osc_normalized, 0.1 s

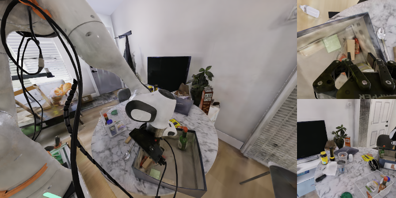R 342 -227 104, -20 20 -96, 5 98 19, 46. Camera 156 -430 567, 66 59 -47, 63 -77 -8

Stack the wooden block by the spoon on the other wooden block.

[0.000, -0.001, -0.020, 0.000, 0.000, 0.000, -0.04]
